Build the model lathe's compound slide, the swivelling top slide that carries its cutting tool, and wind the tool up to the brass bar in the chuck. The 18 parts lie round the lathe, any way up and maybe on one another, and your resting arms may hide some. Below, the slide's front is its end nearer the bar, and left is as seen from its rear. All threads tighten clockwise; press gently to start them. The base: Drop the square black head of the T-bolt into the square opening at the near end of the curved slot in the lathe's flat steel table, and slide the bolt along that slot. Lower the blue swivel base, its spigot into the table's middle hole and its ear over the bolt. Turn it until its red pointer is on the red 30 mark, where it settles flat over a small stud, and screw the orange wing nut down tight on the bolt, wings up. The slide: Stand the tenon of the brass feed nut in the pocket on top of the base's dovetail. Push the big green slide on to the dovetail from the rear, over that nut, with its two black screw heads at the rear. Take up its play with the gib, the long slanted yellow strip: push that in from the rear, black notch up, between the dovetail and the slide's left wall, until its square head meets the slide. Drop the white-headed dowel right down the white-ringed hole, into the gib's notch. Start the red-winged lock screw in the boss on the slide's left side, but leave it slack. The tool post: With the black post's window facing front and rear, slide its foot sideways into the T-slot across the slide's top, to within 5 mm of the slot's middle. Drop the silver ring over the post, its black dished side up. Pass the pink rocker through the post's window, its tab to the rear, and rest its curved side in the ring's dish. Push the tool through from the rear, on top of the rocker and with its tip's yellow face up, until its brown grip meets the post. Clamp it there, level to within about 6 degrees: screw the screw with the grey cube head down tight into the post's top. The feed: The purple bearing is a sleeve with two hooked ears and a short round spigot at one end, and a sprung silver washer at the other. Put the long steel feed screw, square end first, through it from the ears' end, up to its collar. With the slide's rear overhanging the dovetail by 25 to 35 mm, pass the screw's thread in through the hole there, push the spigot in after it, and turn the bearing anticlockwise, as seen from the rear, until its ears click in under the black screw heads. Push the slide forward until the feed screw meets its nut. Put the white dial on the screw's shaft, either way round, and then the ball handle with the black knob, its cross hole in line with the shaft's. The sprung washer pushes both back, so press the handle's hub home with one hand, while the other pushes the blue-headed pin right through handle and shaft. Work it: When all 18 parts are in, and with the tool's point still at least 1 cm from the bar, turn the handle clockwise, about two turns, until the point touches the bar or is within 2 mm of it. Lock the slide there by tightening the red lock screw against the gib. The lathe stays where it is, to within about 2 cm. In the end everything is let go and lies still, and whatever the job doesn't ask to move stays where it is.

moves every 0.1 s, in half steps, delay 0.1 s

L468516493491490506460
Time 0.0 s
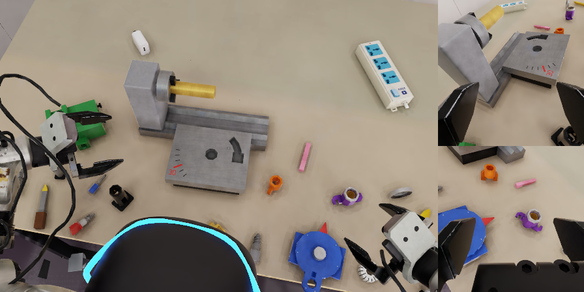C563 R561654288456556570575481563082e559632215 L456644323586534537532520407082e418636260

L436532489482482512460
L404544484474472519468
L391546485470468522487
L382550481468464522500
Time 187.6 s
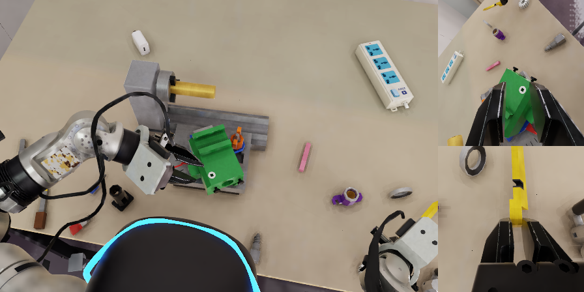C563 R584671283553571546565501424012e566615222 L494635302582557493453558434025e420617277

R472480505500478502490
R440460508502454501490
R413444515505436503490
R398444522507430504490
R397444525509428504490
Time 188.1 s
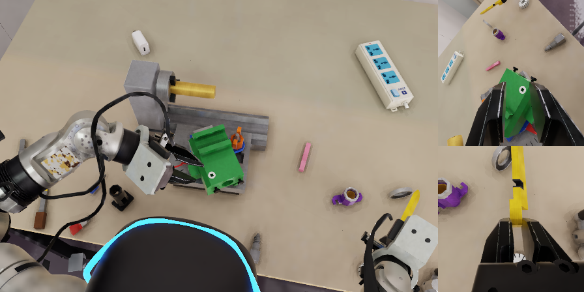C563 R575665283539571558583500444012e566605221 L494635302582557493453558434025e420617277

R396448521507426504490
R397452518508426506490
R399456516506428507490
R402460513505428505490
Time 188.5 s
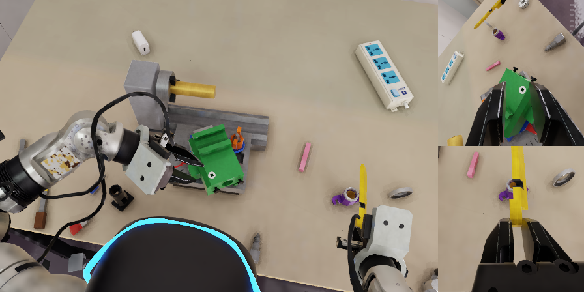C563 R558655287509569572599503485012e562592222 L494635302582557493453558434025e420617277

R404462511505428503490
R404464511505428503490
R406466510505428503490
R408470510504428501490
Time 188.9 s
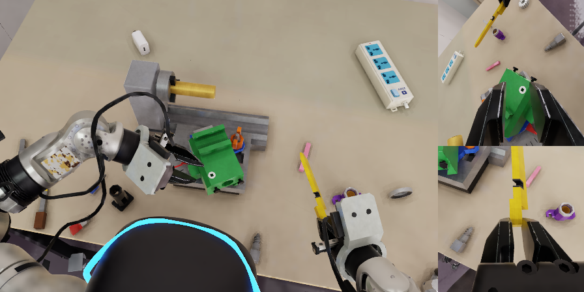C563 R538648289470566569594507534012e562592223 L494635302582557493453558434025e420617277

R413470513506430499490
R416474512507430496490
R423484506502430491490
R437510496494440491490
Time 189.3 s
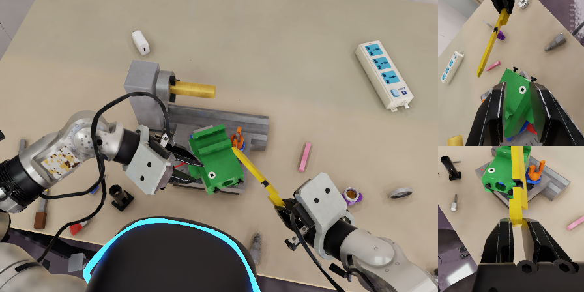C563 R522641292444560557573504568012e567607226 L494635302582557493453558434025e420617277

R441514495493448496490
R468516495493470498490
R489510496495486497490
R501506496
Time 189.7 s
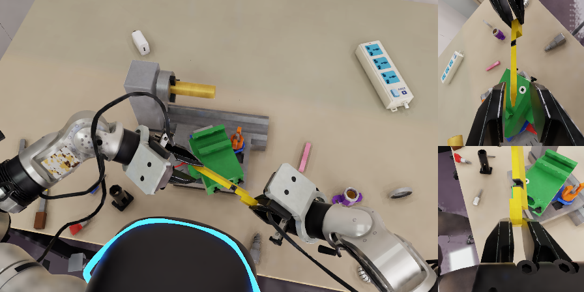C563 R513642292432562539552503585012e566614236 L494635302582557493453558434025e420617277

hold
R496498501
R496498501
hold
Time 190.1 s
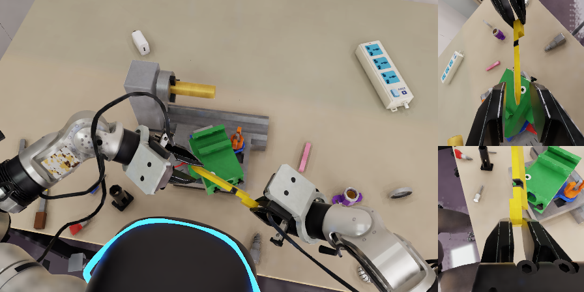C563 R513642292432563538551504586012e566614236 L494635302582557493453558434025e420617277

hold
hold
L516508496501500498500
L525514494503500495500
L532518495505500495500
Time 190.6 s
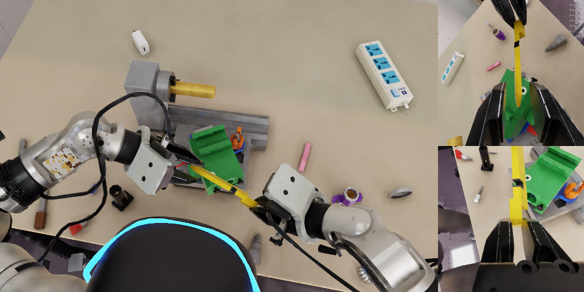C563 R513642292432563538551504586012e566614236 L495636302582556493454559433025e420617278

L522514497
L518514498
L514510499
L516508498
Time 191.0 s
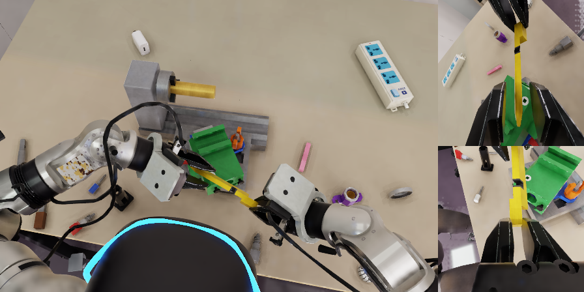C563 R513642292432563538551504586012e566614236 L499638301583555493455560434025e422620279

L510504500
L512504499
L512506499
L516506498
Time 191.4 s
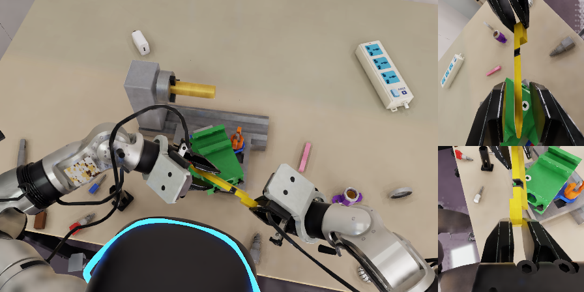C563 R513642292432563538551504586012e566614236 L501640301583555493455560434025e423621280

L512504499
L508500498
hold
L502496500504502499476
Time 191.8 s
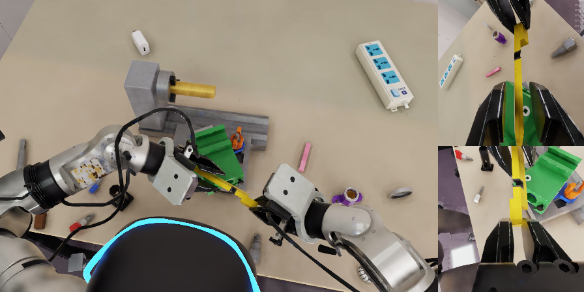C563 R513642292432563538551504586012e566614236 L502641300583555494455560434025e424622281

L502496500504502499476
L502496500504502499489
L502498500502500500495
L500498500502500500495
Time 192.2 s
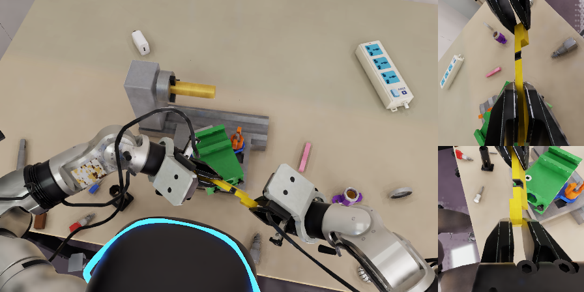C563 R513642292432563537551504586012e566614236 L502641301583555494455560434006e424622281

L500498500502500500495
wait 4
R500500500500502500517
R500500500500502500517
R502500500500500500514
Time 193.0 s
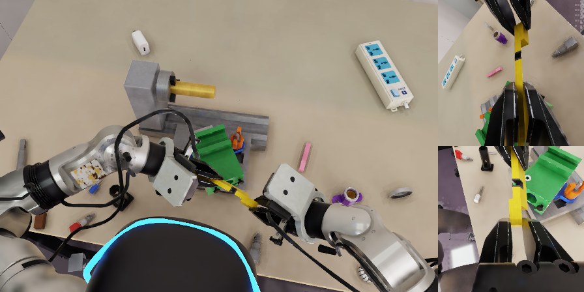C563 R513642292432563538551503586019e566614236 L502641300583555494455562435006e424622281

hold
hold
hold
hold
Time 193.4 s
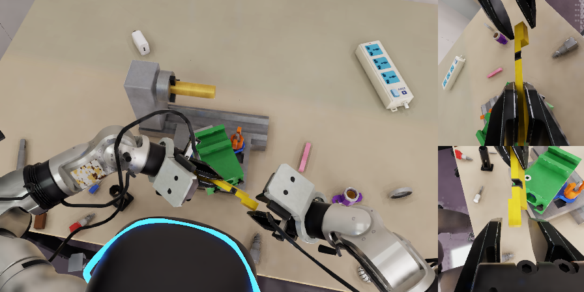C563 R513642292432563538551503586027e566614236 L502641300583555494455562435006e424622281

R500498502510502518500
R499498502521500536500
R499492504531500550500
R496480509539498552500
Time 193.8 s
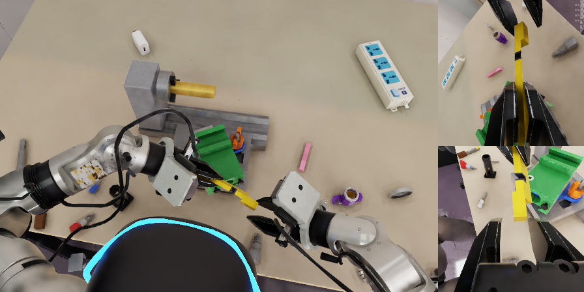C563 R513644291423548542552509585027e566619230 L502641301583555494455561435006e424622281

R498480509542498554500
R499482506542500554500
R501488504536500549500
R500492500531500542500
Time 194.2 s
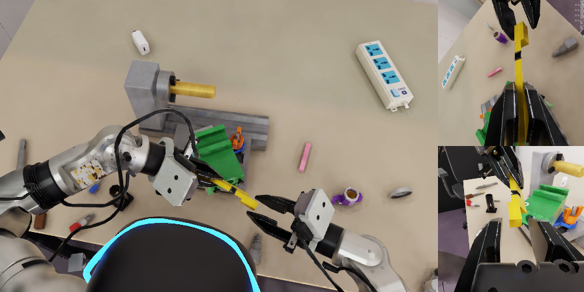C563 R512642292414514549550507586027e563629225 L502641301583555494455561435006e424622281

R497498497518498524500
R497502495509498510500e485522497
R494502493
R495500495
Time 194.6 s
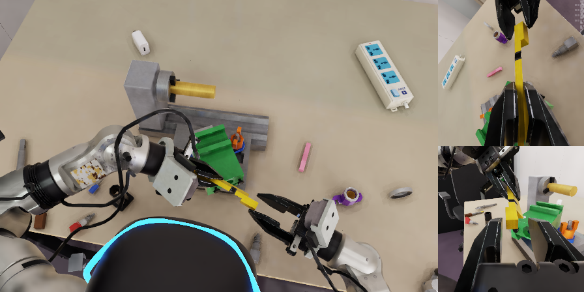C563 R513641293414496550550505586027e559636224 L502641301583555494455561435006e424622281

R495500495
R495500495
R495500495
R495500497
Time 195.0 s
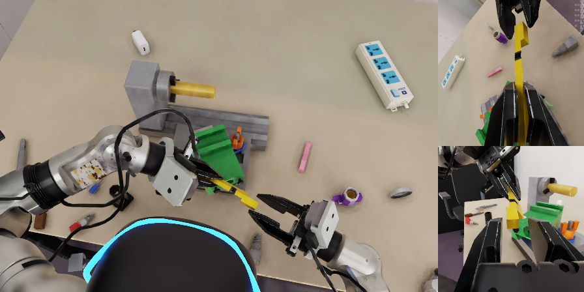C563 R513641292413496550550505587027e559636224 L502641301583555494455561435006e424622281

R495500497
hold
hold
hold
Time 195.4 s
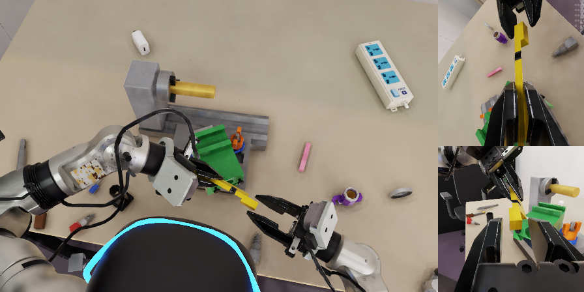C563 R512641292413495549549505587027e558636224 L502641301583555494455561435006e424622281

hold
R495500503500498498500
R489498505499496494500
R489498505499496494500
R495498503
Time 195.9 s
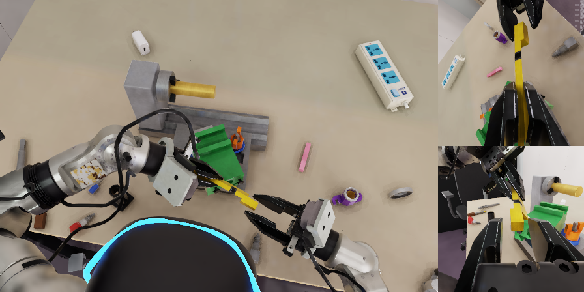C563 R511641292412498547547505588027e559636225 L502641301583555494455561435006e424622281

hold
R500498502502500500473
R500498502502500500473
R500496502502500500485
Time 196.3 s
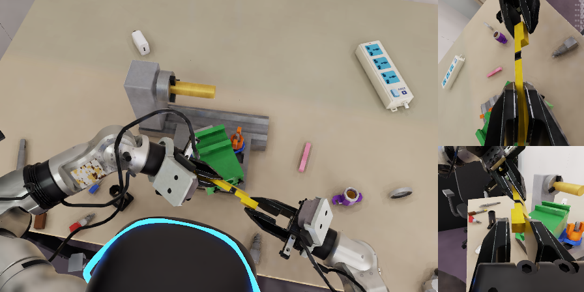C563 R511641292412498548548505588014e559636225 L502641300583555494455561435006e424622281

R500496500502500500489
R500498500502500500489
R500498500502500500489
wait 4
L500500500500500500521
L500500500500500500521
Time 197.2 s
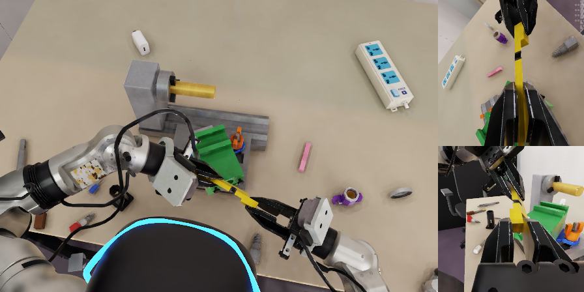C563 R511641293412498548548504588012e559636225 L502641301583555494455561435008e424622281

L500500500500500500516
hold
hold
hold
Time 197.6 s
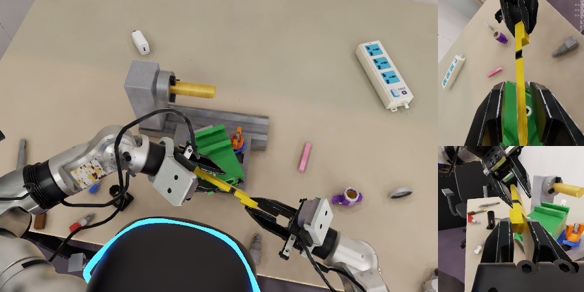C563 R510641292412498548547504588012e559636225 L502641301583555495455561435026e424621280

hold
L482488500
L461474501
L449464500
L452460497
L472472496499504496500
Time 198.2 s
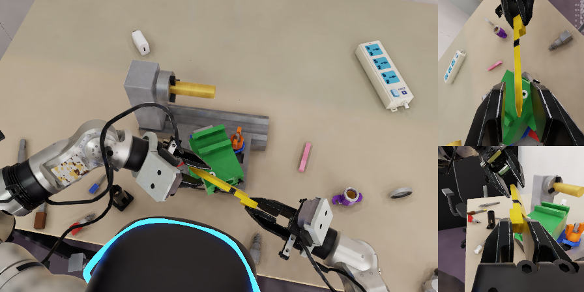C563 R510641292412498548547504588012e559636225 L495637302582557496455561435026e420618277

L491482496499504496500
L501494496
L501496496
L501496498
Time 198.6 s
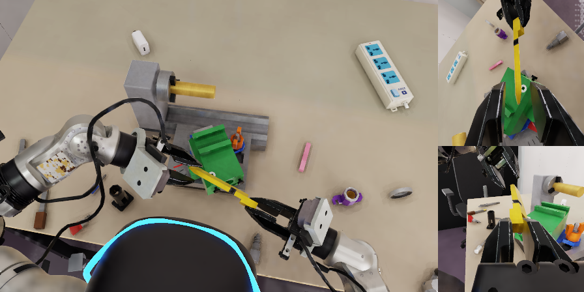C563 R510641292412498548547504588012e559636225 L493635301583556495454562436026e419616276

hold
hold
hold
hold
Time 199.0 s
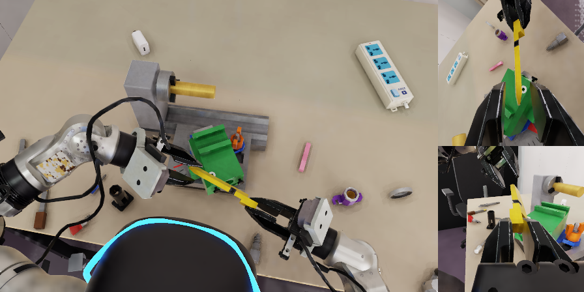C563 R510641292412498548547504588012e559636224 L493635301583555494455562436026e419616276

R510480471498506500490 L491524490481496507540
R519458440499512502490 L483548479462490513540
R524432412499516506490 L473572472445486519531
R523410406504518509490 L470578468442486522511
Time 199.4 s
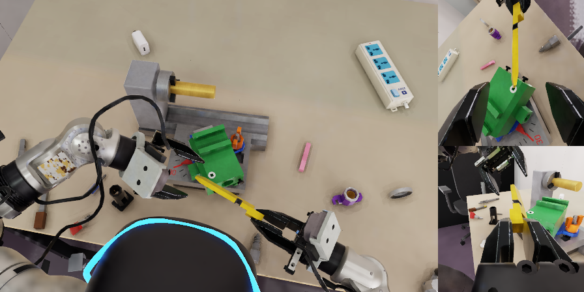C563 R513639285415502552552506585012e560630217 L491639299581557490455551427063e418617275

R513440408506534507490 L469578466440486523500
R500472416507548504490 L470580468440484525500
R495510435509560494490 L474572469445486521500
R489534447503562487490 L475564473451488520500
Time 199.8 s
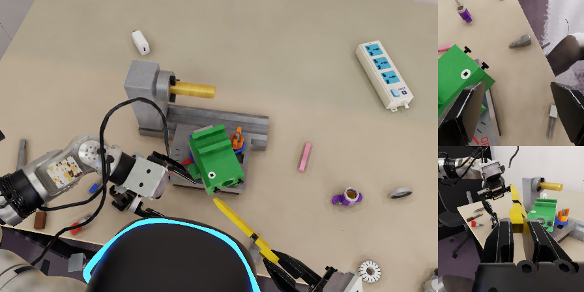C563 R516633270430500572571512569012e554617197 L487651294575561476457517411069e418619274

R476572485498548484490 L484540483470492513500
R462602513493534487490 L491520490485496508500
R455624533487524491490 L497508495495500503500
R454632530482524494490 L497506495
